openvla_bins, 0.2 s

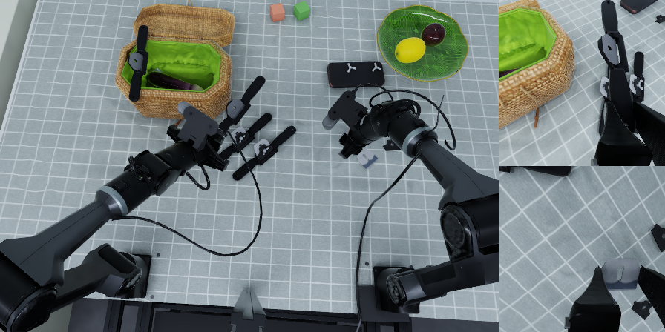R 250 -73 876, -5 7 100, 64 -76 9, 44. L -78 -62 796, 39 -33 86, 82 55 -17, 24. Camera 878, 0 -30 -95

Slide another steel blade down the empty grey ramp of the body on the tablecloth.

113 139 124 143 120 135 101 146 142 127 127 134 146 1
